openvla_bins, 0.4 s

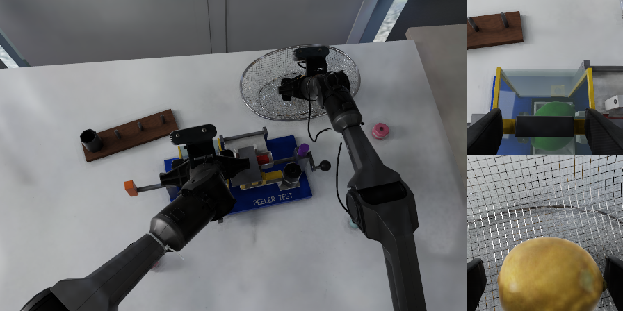R 184 -178 1018, -6 -18 98, 99 -10 4, 93. L -62 12 794, -14 -22 97, 98 -18 10, 66. Camera 893, 0 -41 -91

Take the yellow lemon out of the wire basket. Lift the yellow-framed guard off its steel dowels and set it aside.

128 128 128 128 128 128 215 129 128 128 129 127 127 146
